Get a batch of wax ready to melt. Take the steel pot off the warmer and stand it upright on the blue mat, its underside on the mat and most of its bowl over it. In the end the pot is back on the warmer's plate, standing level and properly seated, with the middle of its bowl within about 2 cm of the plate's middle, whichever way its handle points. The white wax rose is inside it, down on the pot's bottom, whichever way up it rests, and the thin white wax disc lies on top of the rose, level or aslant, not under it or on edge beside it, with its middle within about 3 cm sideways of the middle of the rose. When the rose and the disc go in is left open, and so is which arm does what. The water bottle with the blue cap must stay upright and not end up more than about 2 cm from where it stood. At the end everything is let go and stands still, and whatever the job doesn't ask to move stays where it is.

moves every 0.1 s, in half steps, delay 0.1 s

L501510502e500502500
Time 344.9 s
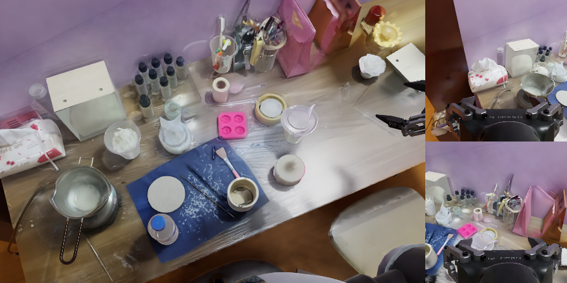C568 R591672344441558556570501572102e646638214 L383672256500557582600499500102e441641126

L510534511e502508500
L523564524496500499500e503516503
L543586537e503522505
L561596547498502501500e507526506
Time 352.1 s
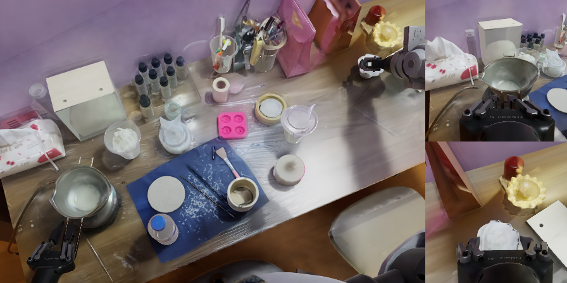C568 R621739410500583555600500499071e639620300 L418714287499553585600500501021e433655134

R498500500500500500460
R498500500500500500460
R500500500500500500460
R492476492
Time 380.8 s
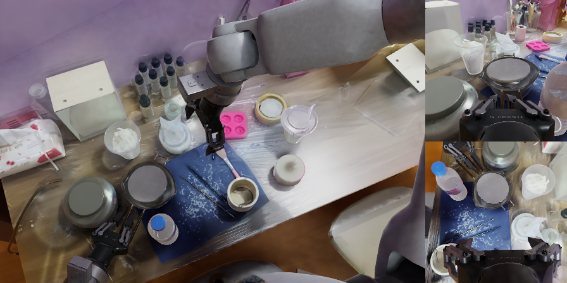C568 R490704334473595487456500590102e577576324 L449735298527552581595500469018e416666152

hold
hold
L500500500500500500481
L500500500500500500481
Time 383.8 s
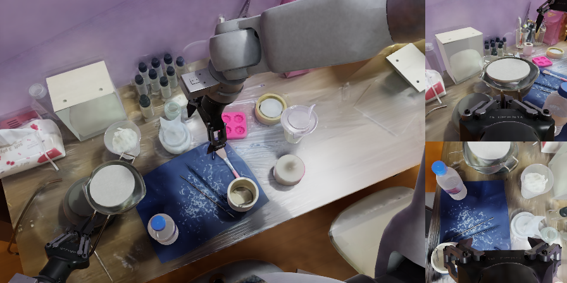C568 R491703334473595487457500590102e578576323 L434707289522552582597500474007e421648138

L361514487498462500493e535514484
L416514488498478501493e516506492
L478506497
hold
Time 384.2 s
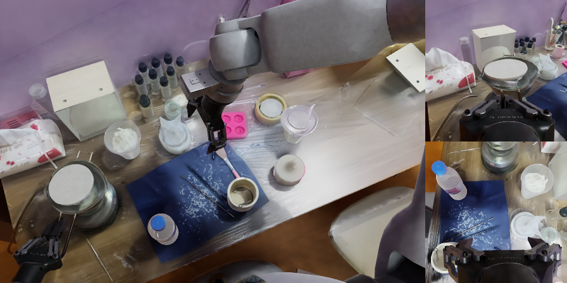C568 R491703334473595487457500590102e578576323 L416708288507552585600500492007e425650136

hold
hold
hold
hold
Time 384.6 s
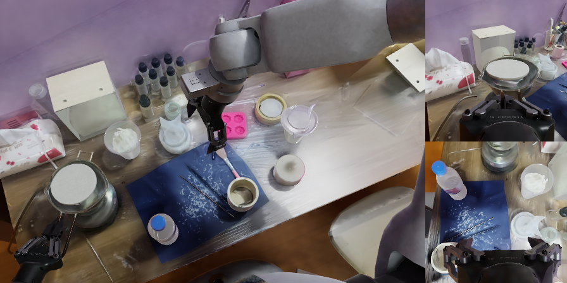C568 R491703334473595487457500590102e578576323 L416708288507552585600500492007e425650136

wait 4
L499512498
L497520497
L497522497
L498516501
L500512502
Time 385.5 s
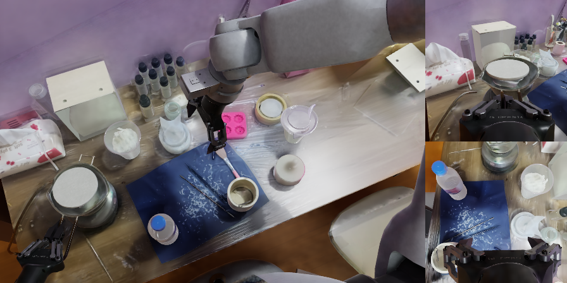C568 R491703334473595487457500590102e578576323 L416712288507553585600500492007e425650136

L498508501
L498508501
L497506503
L500508502
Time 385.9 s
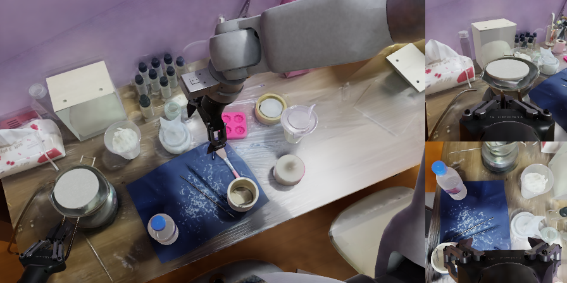C568 R491703334473595487457500590102e578576323 L416714288507553585600500492007e424650137

L500506502
L500504502
L498504501
hold
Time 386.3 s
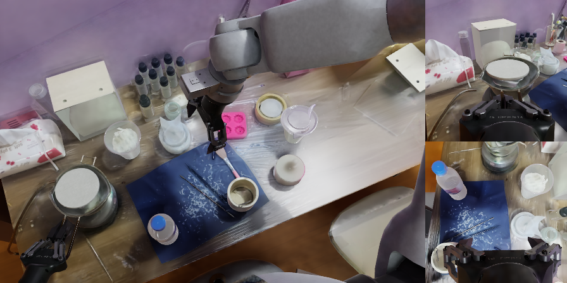C568 R491703334473595487457500590102e578576323 L416715288507552585600500491007e424651137

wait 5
L499502498498500500514
L499502498498500500513
L500502498500500500511
hold
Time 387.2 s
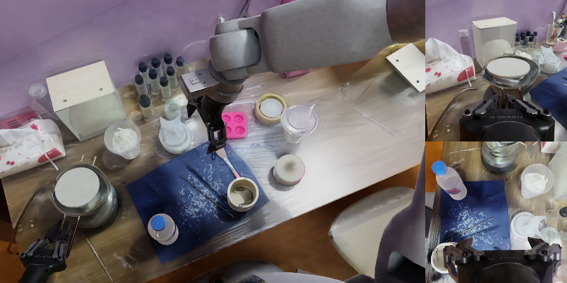C568 R491703334473595487457500590102e578576323 L415716288507553585600500492017e424651137

hold
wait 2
L499480485
L498462473
L490442456
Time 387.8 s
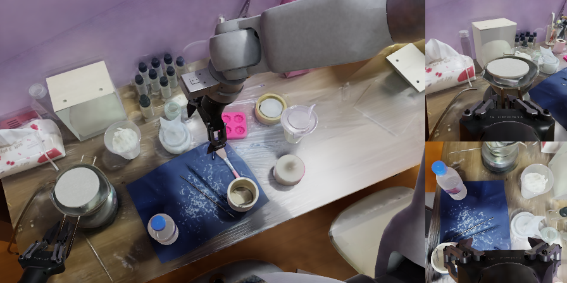C568 R491703334473595487457500590102e578576323 L415713286507553585600500492019e426649135

L480430446
L464430442501500502540
L458434443501500502540
L462450454500500500540
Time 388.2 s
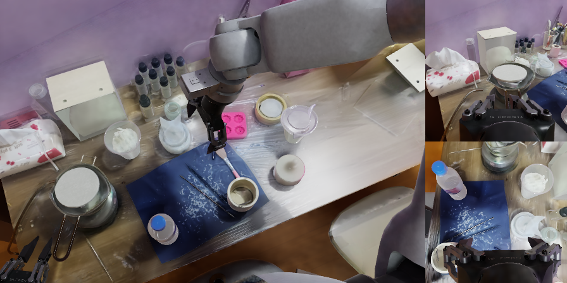C568 R491703334473595487457500590102e578576323 L411700275508552585600500491038e436642128

L467464465500498500540
L481484483500498502540
L493496494500500502530
L500500500500500500514
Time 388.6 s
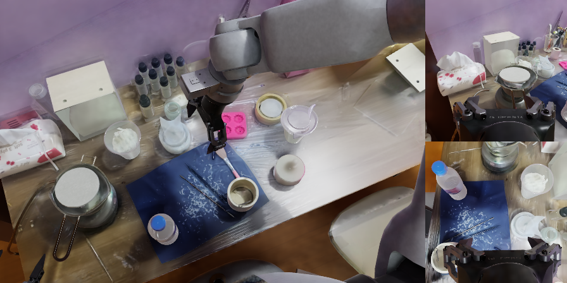C568 R491703334473595487457500590102e578576323 L406694269507552585600500491097e441639126

hold
hold
hold
hold
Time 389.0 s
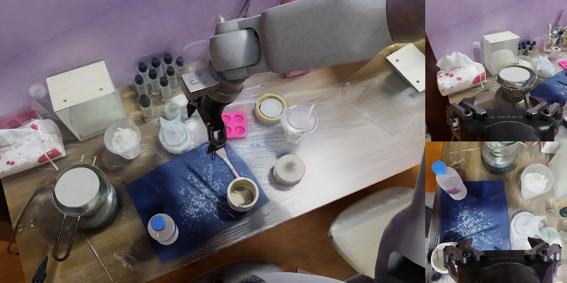C568 R491703334473595487456500590102e578576323 L406694269507552585600500491100e441639126

hold
hold
hold
hold
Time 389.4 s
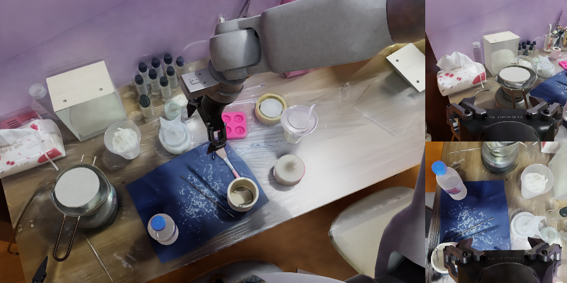C568 R491703334473595487456500590102e578576323 L406694269507552585600500491100e441639126

hold
hold
hold
hold
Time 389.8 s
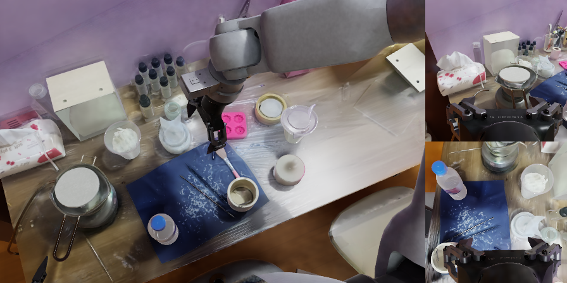C568 R491703334473595487456500590102e578576323 L406694269507552585600500491100e441639126

hold
hold
hold
hold
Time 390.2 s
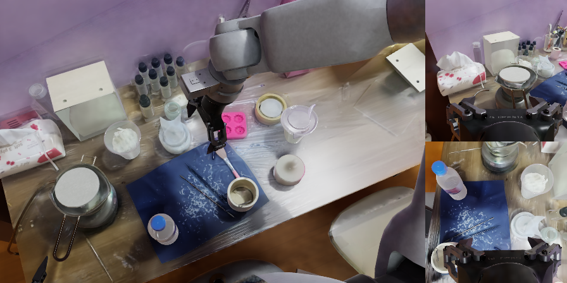C568 R491703334473595487456500590102e578576323 L406694269507552585600500491100e441639126

done
